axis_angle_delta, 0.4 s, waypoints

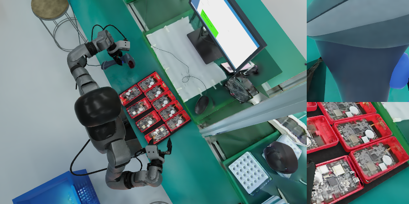R 169 -167 152, 57 70 -44, 82 -41 41, 80. L 187 312 72, 16 -40 -90, -39 -87 31, 53. Camera 119 -185 1114, 11 20 -97, 88 -47 0

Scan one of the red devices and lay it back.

right position: -0.6 7.7 -1.9; rotation: -0.58 -0.15 0.80 31.2
left position: -0.7 -1.7 1.2; rotation: -0.78 -0.08 0.62 7.0; gripper: 1.2
